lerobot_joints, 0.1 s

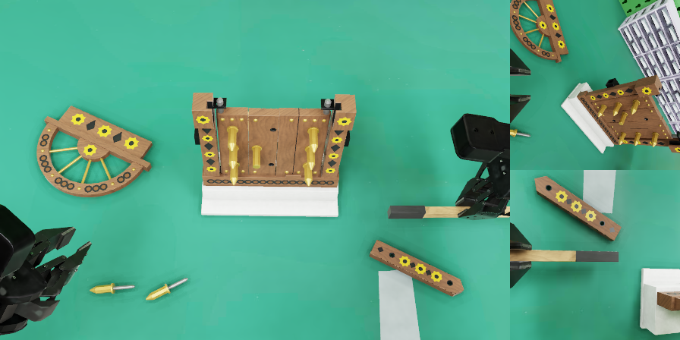R joints -64 -43 87 -66 -18 13 62, 529 -247 62, -1 36 -93, 100 2 0, 12. L joints -49 93 -84 -131 60 11 9, 412 269 185, 71 -41 -58, -62 -76 -21, 20. Camera 140 55 832, 50 0 -86, 1 -100 0
{"right_j1.pos": -64.2, "right_j2.pos": -43.2, "right_j3.pos": 86.7, "right_j4.pos": -66.3, "right_j5.pos": -17.9, "right_j6.pos": 13.4, "right_j7.pos": 62.2, "right_grip.pos": 11, "left_j1.pos": -49.3, "left_j2.pos": 93.4, "left_j3.pos": -83.9, "left_j4.pos": -131.2, "left_j5.pos": 60.1, "left_j6.pos": 10.7, "left_j7.pos": 9.0, "left_grip.pos": 19}

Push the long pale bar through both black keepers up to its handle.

{"right_j1.pos": -64.3, "right_j2.pos": -43.3, "right_j3.pos": 86.6, "right_j4.pos": -66.5, "right_j5.pos": -17.9, "right_j6.pos": 13.5, "right_j7.pos": 62.2, "right_grip.pos": 0, "left_j1.pos": -49.3, "left_j2.pos": 93.4, "left_j3.pos": -83.9, "left_j4.pos": -131.2, "left_j5.pos": 60.1, "left_j6.pos": 10.7, "left_j7.pos": 9.0, "left_grip.pos": 19}
